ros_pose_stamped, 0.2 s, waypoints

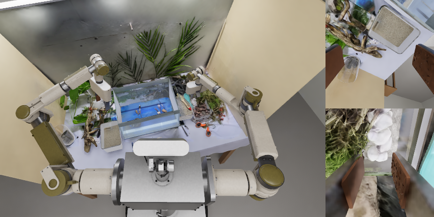R 674 -211 72, 5 2 -100, -26 97 1, 31. L 452 354 327, -17 15 -98, -70 -72 1, 80. Camera -148 -18 1255, 52 3 -85, 1 -100 -2
right_pose: {position: {x: 0.6738, y: -0.2113, z: 0.0721}, orientation: {x: -0.131, y: 0.991, z: 0.008, w: 0.028}}
right_gripper: {position: 0.0312}
left_pose: {position: {x: 0.4520, y: 0.3536, z: 0.3272}, orientation: {x: -0.921, y: 0.374, z: 0.105, w: 0.037}}
left_gripper: {position: 0.0796}

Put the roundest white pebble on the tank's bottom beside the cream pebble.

right_pose: {position: {x: 0.6734, y: -0.2116, z: 0.0720}, orientation: {x: -0.131, y: 0.991, z: 0.007, w: 0.028}}
right_gripper: {position: 0.0317}
left_pose: {position: {x: 0.4521, y: 0.3508, z: 0.3269}, orientation: {x: -0.921, y: 0.374, z: 0.107, w: 0.037}}
